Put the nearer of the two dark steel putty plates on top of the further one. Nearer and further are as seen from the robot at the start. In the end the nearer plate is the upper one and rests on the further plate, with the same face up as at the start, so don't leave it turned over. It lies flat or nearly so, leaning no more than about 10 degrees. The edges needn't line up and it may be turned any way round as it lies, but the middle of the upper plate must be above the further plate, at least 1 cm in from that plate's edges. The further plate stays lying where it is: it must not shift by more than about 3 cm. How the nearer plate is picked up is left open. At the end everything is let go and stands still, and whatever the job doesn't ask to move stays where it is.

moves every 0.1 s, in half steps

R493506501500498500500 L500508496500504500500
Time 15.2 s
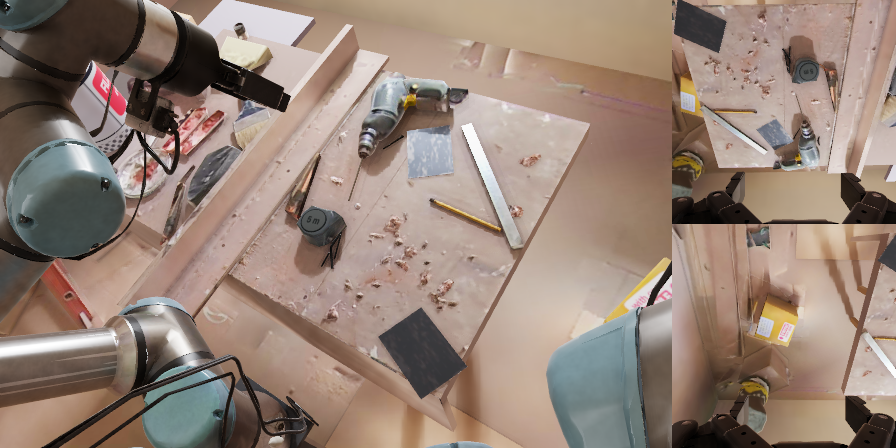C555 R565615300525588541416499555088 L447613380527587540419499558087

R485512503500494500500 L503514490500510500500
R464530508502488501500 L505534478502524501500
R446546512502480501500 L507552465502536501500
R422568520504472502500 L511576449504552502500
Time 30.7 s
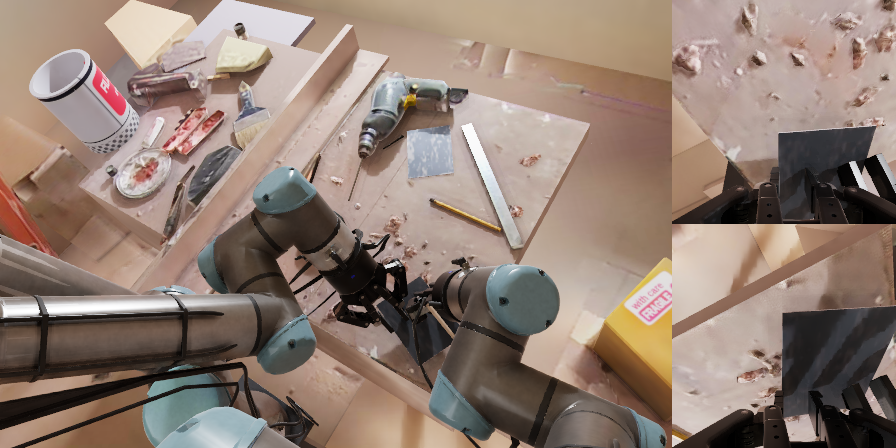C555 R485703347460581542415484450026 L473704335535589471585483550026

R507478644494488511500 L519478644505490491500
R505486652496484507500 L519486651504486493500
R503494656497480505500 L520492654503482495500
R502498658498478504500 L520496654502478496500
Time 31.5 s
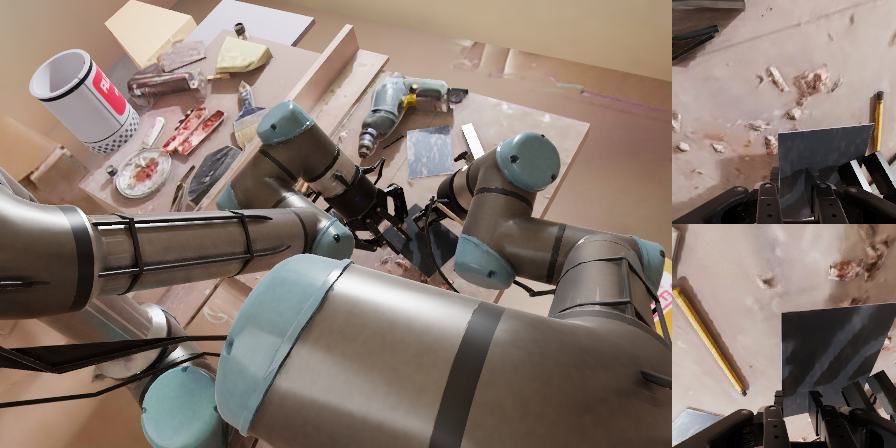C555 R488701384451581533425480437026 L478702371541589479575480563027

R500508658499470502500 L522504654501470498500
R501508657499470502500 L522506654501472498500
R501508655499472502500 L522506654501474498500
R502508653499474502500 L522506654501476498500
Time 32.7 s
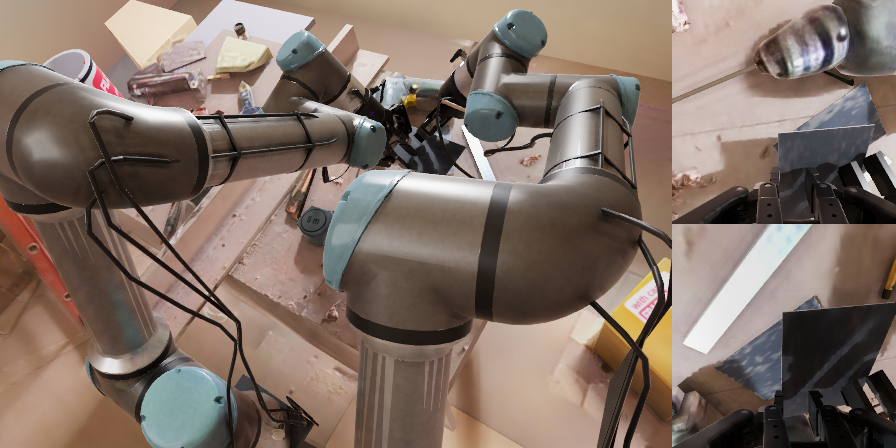C555 R492703432445581522440480422026 L484704417545589489560480578027

R495504531 L505500537
R493504517 L503498524
R494504508 L501498514
R492504502 L502498508
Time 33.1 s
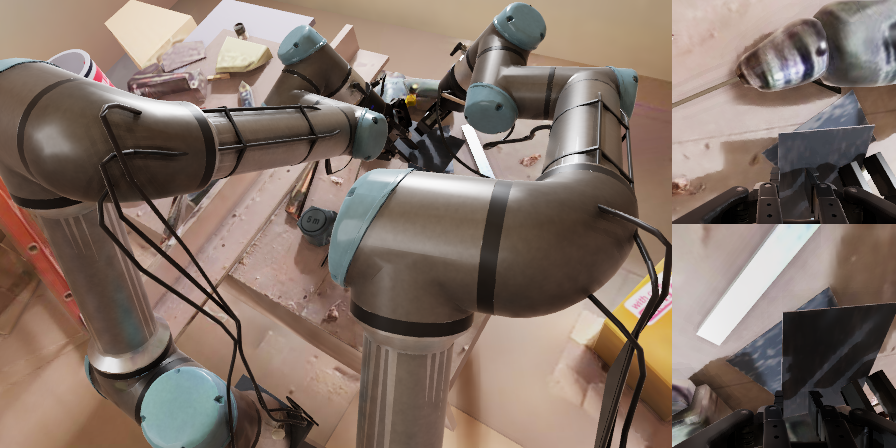C555 R492703436445581522440480422026 L484704421545589489560480578027

R491504500 L502498505
R492504498 L502498505
R492504498 L503498504
R492504498 L503498504
R492510498 L503504504
R492516498 L503510504
R492530498 L503522504
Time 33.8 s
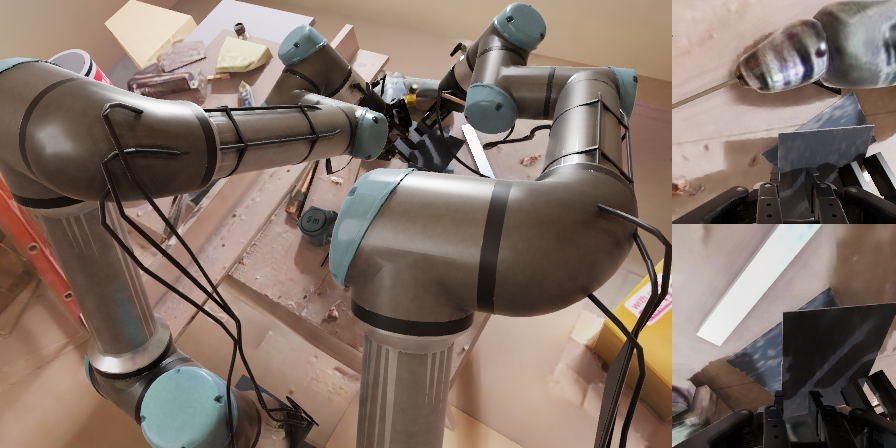C555 R492703436445581522440480422026 L484705421545589489560480578027

R492542498 L503534504
R490556497 L501546503
R490568497 L501556503
R490558497 L501548503
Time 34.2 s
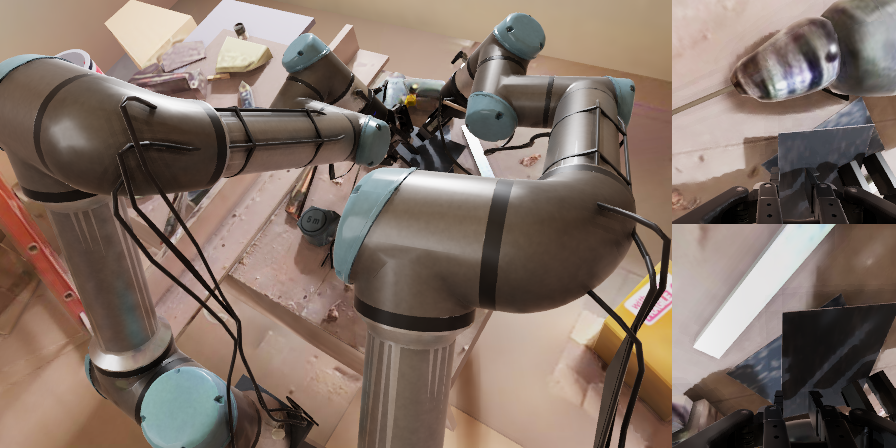C555 R492709436445581522440480422026 L485710421545589489559480578027

R490546497 L501536503
R491530495 L501522503
R491520495 L501512503
R491514495 L501506503
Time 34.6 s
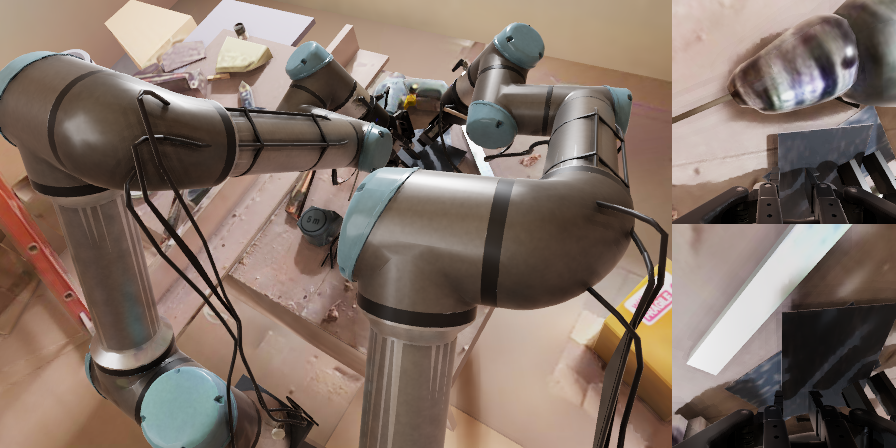C555 R492712436445581522440481422026 L485713421545589489560480578027

R491510495
R491508495
R491506495
R491506495
R491506495
R494506499 L498498499
R496506503 L496498495
R499502506499500502506 L493496492501500498505
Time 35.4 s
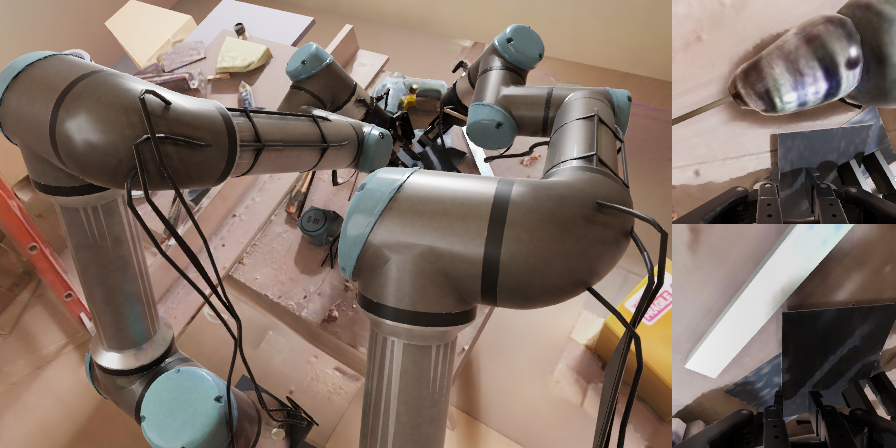C555 R492713436445581522440480422026 L484714421545589489559480578027

R502498510499500502506 L491492491501500498505
R508484506499500502510 L486478492500500500509
R516468504500500500511 L480466494498500499509
R533438493500500500525 L463438505498500499525
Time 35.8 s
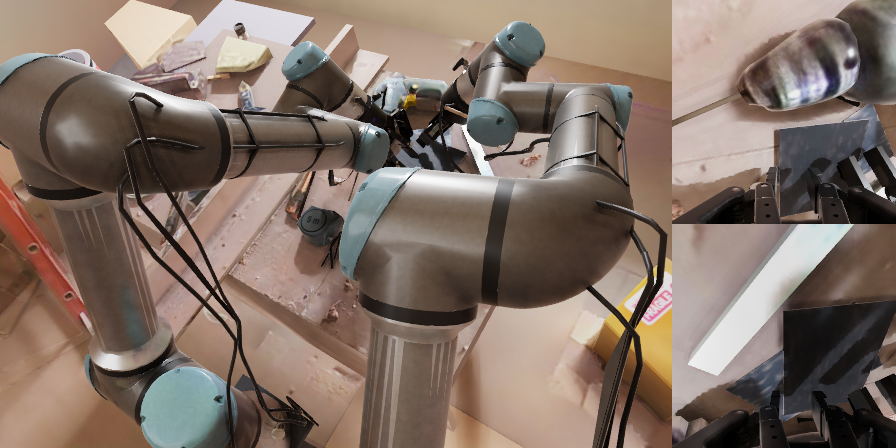C555 R493712436444580521440479422034 L483711420545589489559479578033

R548410482502500501523 L450414517498500499523
R563380470502500501540 L436388531500500500540
R576364459502500501539 L423372543500500500539
R576368454502500501540 L422374545500500500540
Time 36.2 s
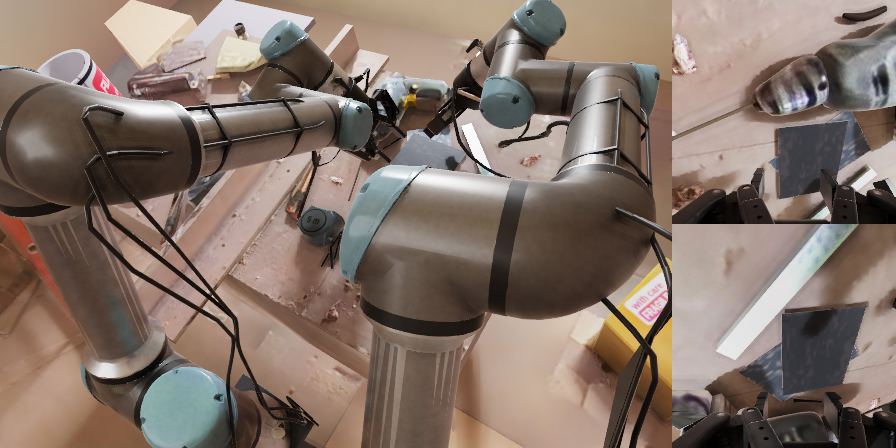C555 R500700433444580521441479422060 L476699424545589489559479578061

R573378453502500501532 L424382546500500500532
R557402460502500501523 L440406536500500500521
R544426469500500500512 L454430527500500500513
R526450480500500500505 L470454518
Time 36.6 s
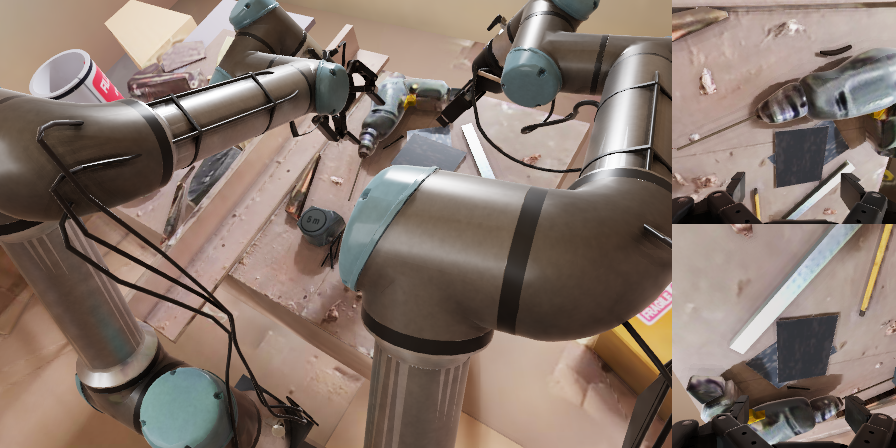C555 R507688428444580521441479422087 L469687428545589489559479578087

R516470488 L481474510
R509482496 L491486504
R505488498 L495492502
R504490502 L497496501
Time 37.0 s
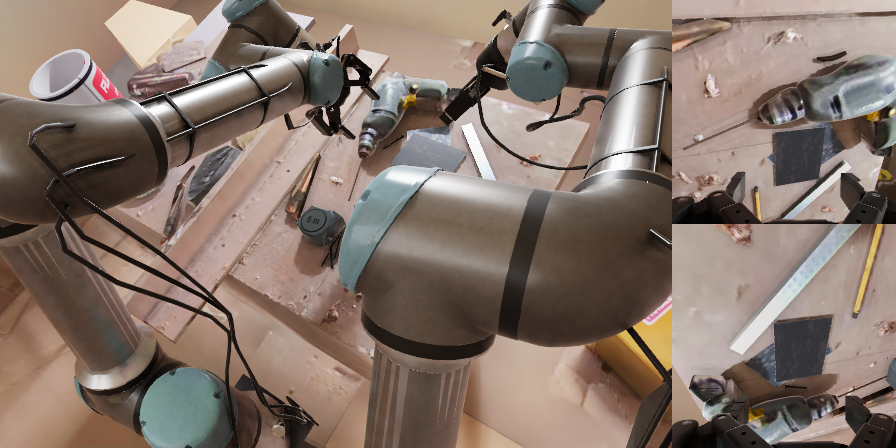C555 R508686427444580521441479422087 L467685429545589489559479578087

R504492502
R502492501
R502494501
hold
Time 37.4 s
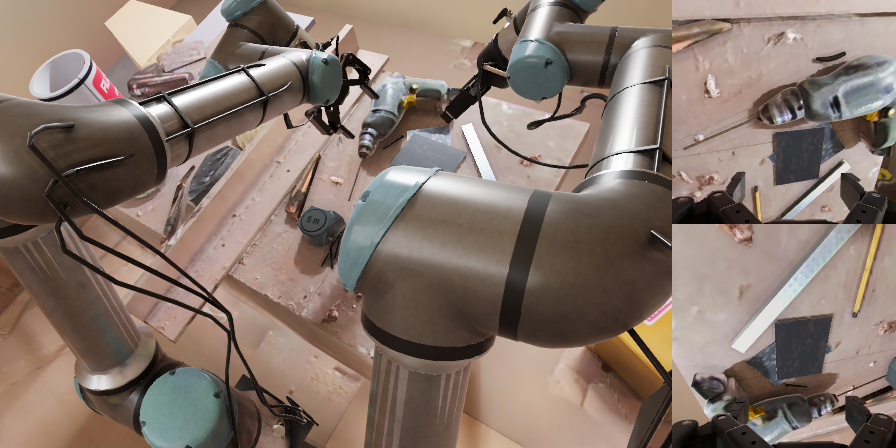C555 R509685427444580521441479422087 L467685429545589489559479578087

hold
hold
hold
hold
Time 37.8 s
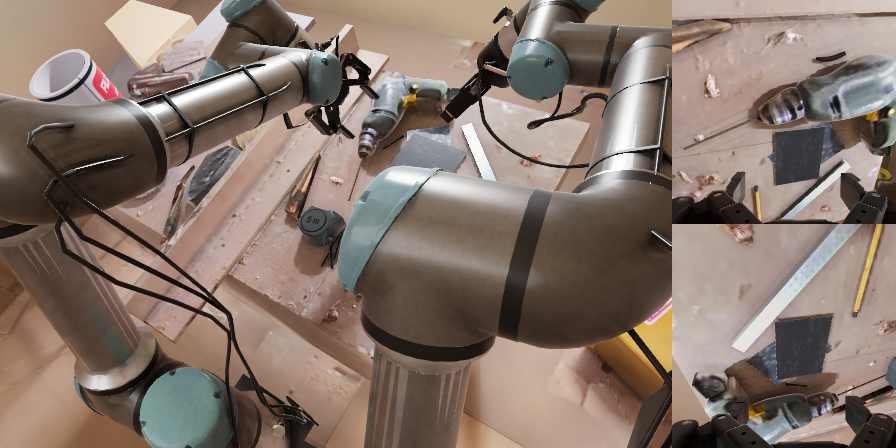C555 R509685427444580521441479422087 L467685429545589489559479578087

hold
hold
hold
hold
